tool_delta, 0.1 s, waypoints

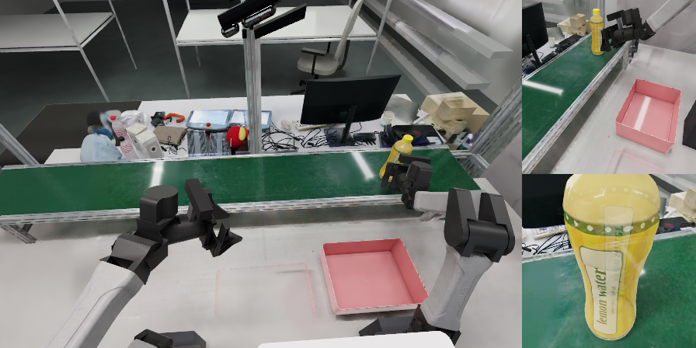R 519 755 636, 20 40 90, 98 0 -21, 74. L -80 558 316, 82 36 44, 48 -1 -88, 74. Camera 1013, -1 75 67, 100 1 0

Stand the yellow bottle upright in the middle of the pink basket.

R567501464500498500499 L500500500500501500499
